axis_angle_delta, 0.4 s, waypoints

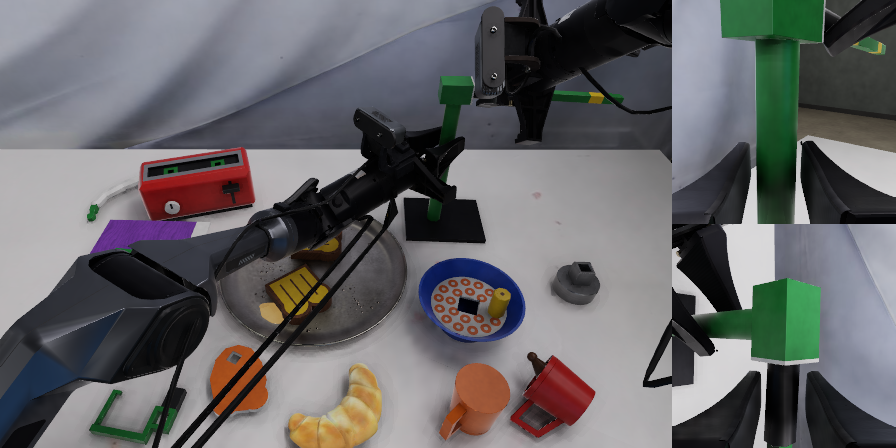R 542 -196 231, 68 29 -67, 71 -4 70, 25. L 551 -158 150, 54 -83 15, -84 -55 0, 27. Camera 17 -5 497, 73 0 -68, -1 -100 -1

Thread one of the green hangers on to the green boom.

right position: -0.6 -0.4 0.5; rotation: 0.06 0.12 -0.99 0.5; gripper: 6.2
left position: -0.4 0.7 -0.2; rotation: -0.63 -0.72 0.29 0.3; gripper: 6.4
